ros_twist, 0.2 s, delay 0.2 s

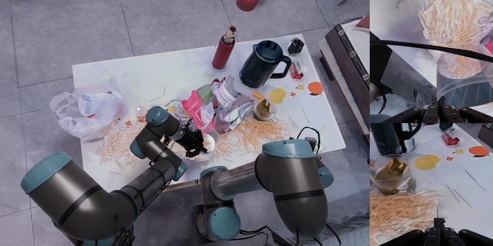R 291 -657 80, 65 -18 -74, -27 -96 -1, 1. L 298 -216 148, -35 -62 -71, 87 -50 1, 4. Camera 83 0 1236, 30 -14 -94, -18 -98 9

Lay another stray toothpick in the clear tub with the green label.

right_twist: {linear: {x: 0.037, y: 0.250, z: 0.142}, angular: {x: 0.37, y: 0.58, z: -0.71}}
right_gripper: {position: 0.000}
left_twist: {linear: {x: 0.000, y: 0.000, z: 0.000}, angular: {x: 0.00, y: 0.00, z: 0.00}}
left_gripper: {position: 0.000}
